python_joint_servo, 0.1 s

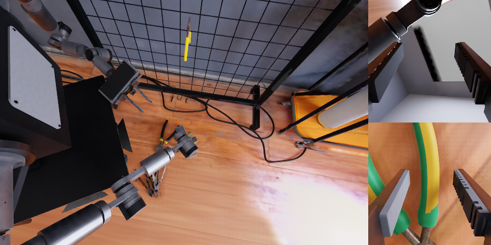R joints 131 -102 -101 -32 -2 62 13, 458 -144 23, 21 5 -98, 6 -100 -4, 35. L joints -84 -66 -52 122 -56 -27 62, 302 -11 394, 44 -88 -15, 86 37 35, 42. Camera 317 -353 991, 16 34 -93, 93 -36 3
right.servo_j([2.293, -1.779, -1.769, -0.553, -0.038, 1.076, 0.234])
right.gripper.move(0.035)
left.servo_j([-1.462, -1.157, -0.902, 2.134, -0.982, -0.469, 1.079])
left.gripper.move(0.042)

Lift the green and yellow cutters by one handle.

right.servo_j([2.297, -1.777, -1.765, -0.527, -0.031, 1.052, 0.230])
